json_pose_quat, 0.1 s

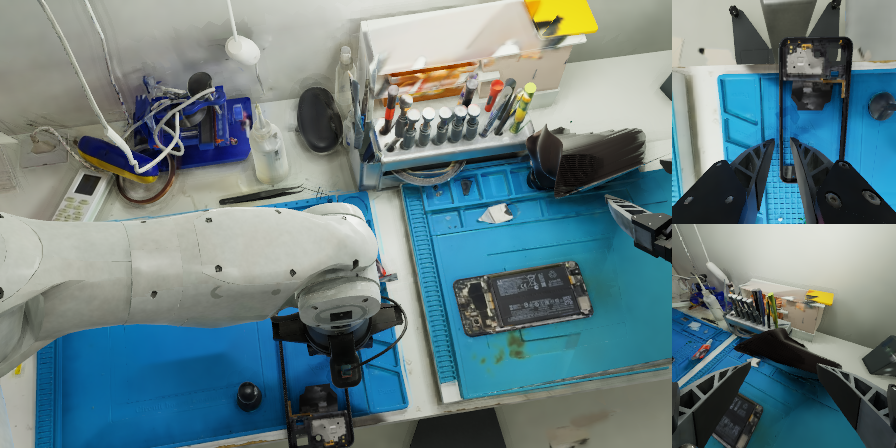R 359 -388 181, 75 33 -58, 41 -91 1, 80. L 282 -27 20, -10 0 -100, 5 100 0, 19. Camera 95 13 851, 39 -7 -92, -18 -98 0
{"right": {"position": [0.359, -0.388, 0.181], "rotation": [0.093, -0.868, -0.187, -0.451], "gripper": 0.080}, "left": {"position": [0.282, -0.027, 0.020], "rotation": [0.048, -0.027, -0.998, 0.000], "gripper": 0.019}}

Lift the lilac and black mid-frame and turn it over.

{"left": {"position": [0.281, -0.027, 0.014], "rotation": [0.049, -0.026, -0.998, 0.001], "gripper": 0.018}}
